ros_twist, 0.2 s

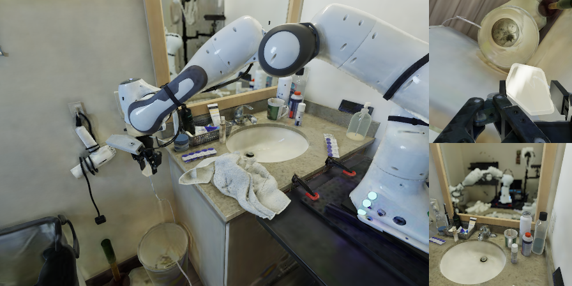R 586 487 -8, -1 0 -100, 86 51 -1, 54. Camera -104 622 498, 72 -46 -51, -54 -84 0

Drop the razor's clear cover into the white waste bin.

twist: {linear: {x: 0.000, y: -0.001, z: 0.003}, angular: {x: 0.00, y: 0.00, z: 0.00}}
gripper: {position: 0.014}
